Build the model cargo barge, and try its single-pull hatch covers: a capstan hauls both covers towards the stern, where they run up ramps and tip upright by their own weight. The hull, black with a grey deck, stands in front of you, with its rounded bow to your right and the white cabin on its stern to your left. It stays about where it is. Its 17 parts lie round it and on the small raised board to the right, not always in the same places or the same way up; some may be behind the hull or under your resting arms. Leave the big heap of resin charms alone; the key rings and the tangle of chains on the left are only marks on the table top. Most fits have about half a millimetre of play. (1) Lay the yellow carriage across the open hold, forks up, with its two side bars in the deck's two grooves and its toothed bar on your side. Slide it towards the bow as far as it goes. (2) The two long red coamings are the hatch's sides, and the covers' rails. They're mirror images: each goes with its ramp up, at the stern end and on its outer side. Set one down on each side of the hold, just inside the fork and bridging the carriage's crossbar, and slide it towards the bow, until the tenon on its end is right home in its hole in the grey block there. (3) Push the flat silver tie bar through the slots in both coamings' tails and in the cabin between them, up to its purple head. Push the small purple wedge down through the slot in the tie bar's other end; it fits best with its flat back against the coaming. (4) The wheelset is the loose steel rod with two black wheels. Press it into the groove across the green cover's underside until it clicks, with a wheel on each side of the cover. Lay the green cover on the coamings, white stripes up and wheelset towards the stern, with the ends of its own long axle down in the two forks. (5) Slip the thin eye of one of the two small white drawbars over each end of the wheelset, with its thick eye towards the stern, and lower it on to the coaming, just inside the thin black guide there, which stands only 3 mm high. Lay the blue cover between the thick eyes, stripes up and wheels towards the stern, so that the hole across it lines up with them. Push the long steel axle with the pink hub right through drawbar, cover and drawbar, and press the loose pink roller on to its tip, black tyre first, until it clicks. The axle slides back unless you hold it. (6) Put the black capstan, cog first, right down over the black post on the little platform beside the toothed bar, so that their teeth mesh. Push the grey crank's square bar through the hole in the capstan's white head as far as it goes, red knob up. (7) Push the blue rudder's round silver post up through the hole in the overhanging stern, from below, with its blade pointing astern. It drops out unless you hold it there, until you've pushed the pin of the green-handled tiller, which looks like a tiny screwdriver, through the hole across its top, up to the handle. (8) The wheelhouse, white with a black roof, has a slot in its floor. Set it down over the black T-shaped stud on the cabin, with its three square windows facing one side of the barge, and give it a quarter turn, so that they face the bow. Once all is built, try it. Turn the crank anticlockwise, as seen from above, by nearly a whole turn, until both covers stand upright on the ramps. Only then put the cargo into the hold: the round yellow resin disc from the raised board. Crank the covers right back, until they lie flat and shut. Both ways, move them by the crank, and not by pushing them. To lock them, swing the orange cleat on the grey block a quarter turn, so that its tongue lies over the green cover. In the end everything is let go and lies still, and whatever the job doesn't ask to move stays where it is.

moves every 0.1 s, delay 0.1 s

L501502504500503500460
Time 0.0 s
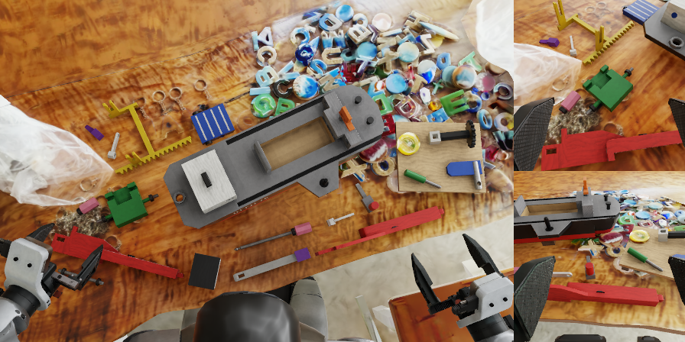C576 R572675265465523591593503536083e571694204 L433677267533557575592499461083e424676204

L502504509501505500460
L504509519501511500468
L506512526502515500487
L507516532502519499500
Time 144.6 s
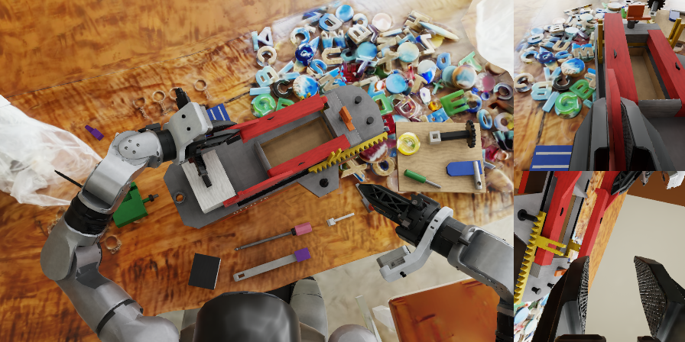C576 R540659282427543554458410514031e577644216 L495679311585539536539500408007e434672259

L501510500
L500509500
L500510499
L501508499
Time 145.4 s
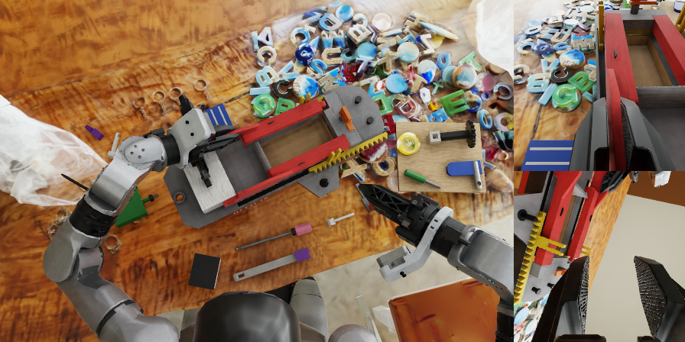C576 R540659282427543554458410514031e577644216 L496684311584539537539501408007e434675258

L501506498
L501504498
L501501498
hold
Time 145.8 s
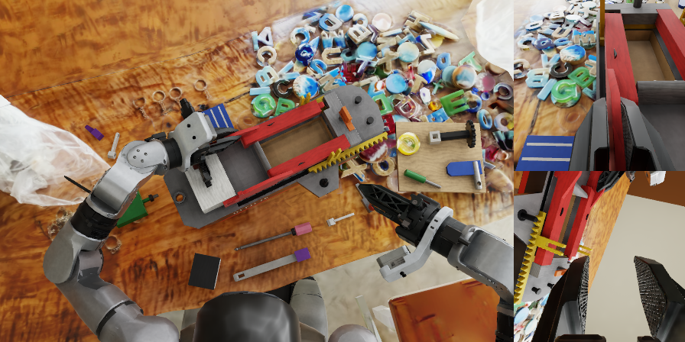C576 R540659282427543554458410514031e577644216 L496685311584539538541501409007e434676257

hold
hold
hold
L501502499499499500495
L502502500
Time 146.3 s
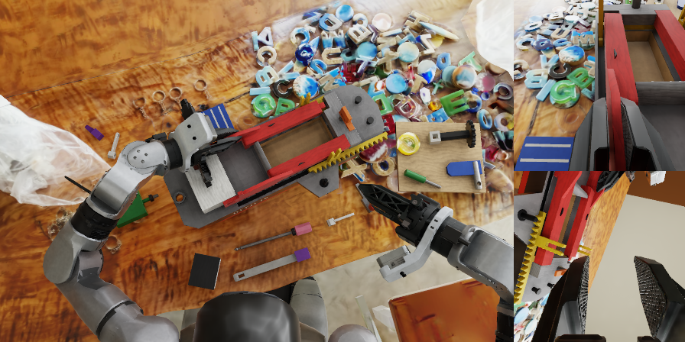C576 R540659282427543554458410514031e577644216 L496685311584539538541501409007e434676257

L503502501
L504502502
L504502502
L504502502
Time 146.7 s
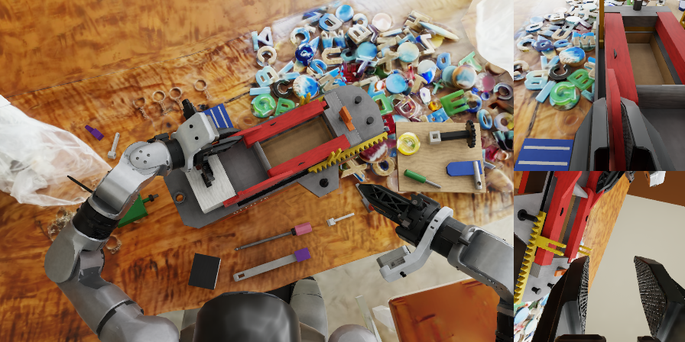C576 R540659282427543554458410514031e577644216 L497685311584539539542500409007e434676257

L505502502
L506502503
L507503503
L507503503
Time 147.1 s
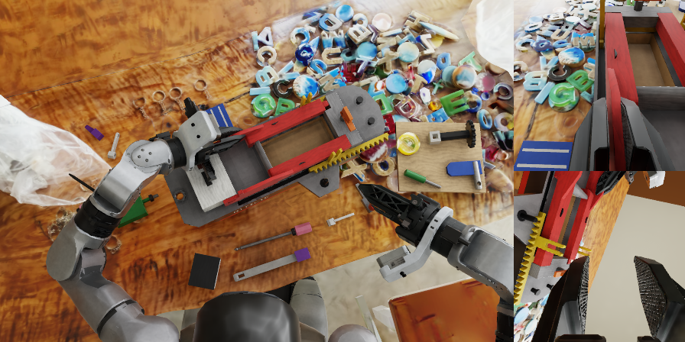C576 R540659282427543554458410514031e577644216 L498685312584539538542499409007e435676258

L508502503
L506502502
L504502502
L504502501
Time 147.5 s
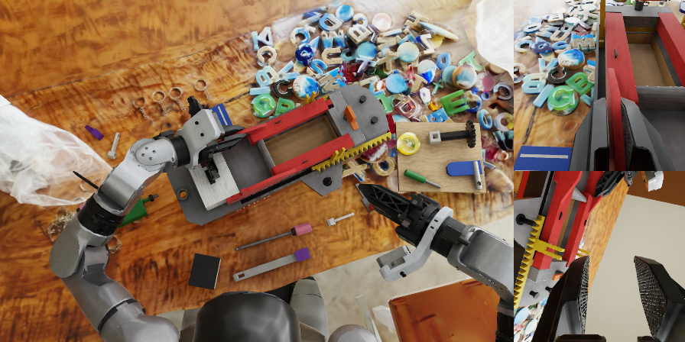C576 R540659282427543554458410514031e577644216 L499685312584539538542500409007e436676259

L504502501
L503502501
L503502501
L503502501
L503502501
L503502501
L503502501
L503502501
L503502501
L503502501
L501502500
L499502500500501501495
L497502499
L497502500
L497502501
L498502501
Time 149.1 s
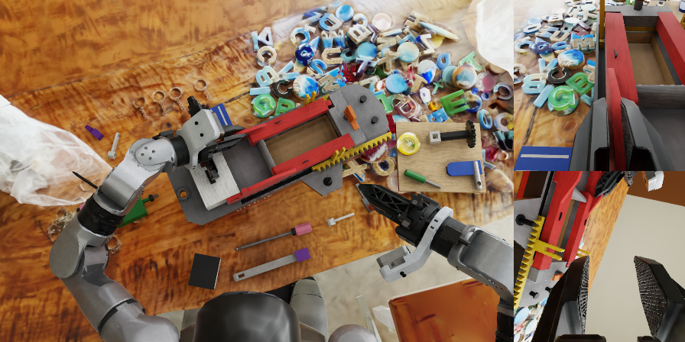C576 R540659282427543554458410514031e577644216 L499685312584539538541500409007e436676259

L498502501
L498502501
L498502501
L498502501
L498502501
L499502501
L499502501
L499502501
L499502501
L499502501
L499502501
L499502501
L499502501
hold
L499502500
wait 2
L499502501499500502495
L498502501
L498502501
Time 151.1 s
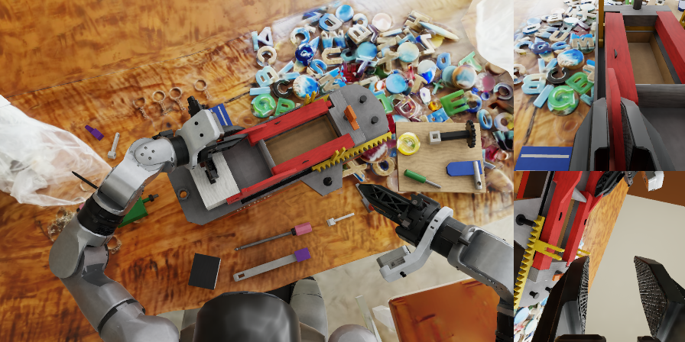C576 R540659282427543554458410514031e577644216 L499686312584540537540501409007e435676259

hold
hold
hold
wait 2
L501501501
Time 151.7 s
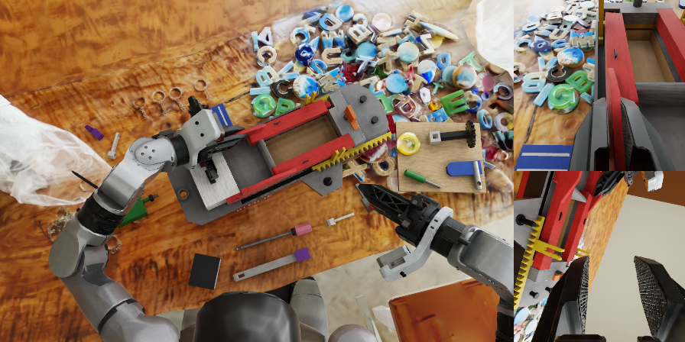C576 R540659282427543554458410514031e577644216 L498686312584540537540501409007e436676259

L503501502
L505501503
L506501502
L507501503
